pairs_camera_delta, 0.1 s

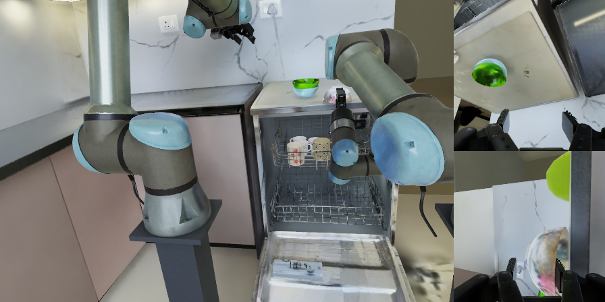R 421 -205 1194, 18 -71 68, 21 70 68, 46. L 77 -439 1269, 60 33 73, -73 -15 67, 66. Camera -329, -12 -93 -34

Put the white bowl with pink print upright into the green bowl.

R: position x=-3 y=-23 z=-9 rotation rx=+0.2 ry=+0.0 rz=+0.0 grip=-1 | L: position x=+0 y=+0 z=+0 rotation rx=+0.1 ry=+0.0 rz=+0.0 grip=-1
